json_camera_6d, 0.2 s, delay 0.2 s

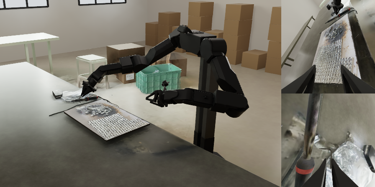R -408 13 2146, -61 79 5, -77 -61 16, 9. L 52 36 1717, -86 11 50, 50 40 77, 46. Camera 803, 0 -94 -34
{"right": {"position": [-0.408, 0.013, 2.146], "rotation": [-0.159, -0.060, -0.985, -0.773, -0.613, 0.162], "gripper": 0.009}, "left": {"position": [0.052, 0.036, 1.717], "rotation": [0.116, -0.910, 0.398, 0.503, 0.399, 0.766], "gripper": 0.046}}

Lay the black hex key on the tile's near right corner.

{"right": {"position": [-0.398, -0.066, 2.135], "rotation": [-0.169, -0.204, -0.964, -0.694, -0.670, 0.263], "gripper": 0.000}, "left": {"position": [0.051, 0.036, 1.718], "rotation": [0.116, -0.910, 0.397, 0.504, 0.399, 0.766], "gripper": 0.046}}
